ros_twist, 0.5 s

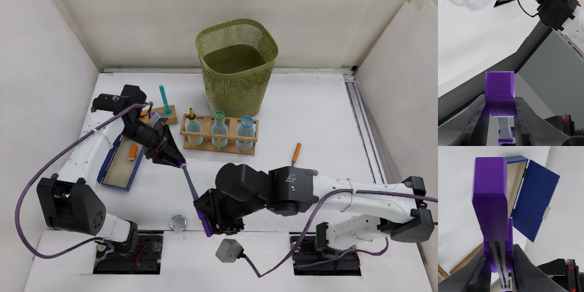R 49 66 268, -13 72 -69, -12 67 73, 14. L 189 132 242, -11 -73 -67, 40 -65 64, 15. Camera -167 14 940, 50 1 -87, 0 -100 -1

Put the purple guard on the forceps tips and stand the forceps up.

right_twist: {linear: {x: 0.005, y: 0.003, z: -0.002}, angular: {x: 0.00, y: 0.00, z: 0.00}}
right_gripper: {position: 0.000}
left_twist: {linear: {x: 0.000, y: 0.001, z: -0.001}, angular: {x: 0.00, y: 0.00, z: 0.00}}
left_gripper: {position: 0.000}
